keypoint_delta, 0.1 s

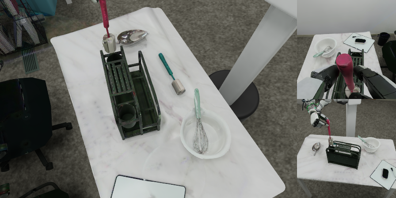R -144 428 570, 38 50 -78, -91 6 -40, 23, tips 20 64 164, 19 112 172, 2 86 100, -18 84 90, -36 85 87. Camera 941, 0 89 45, 100 0 0

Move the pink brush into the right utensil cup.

R498541497484502495526501513t500500500i500500500
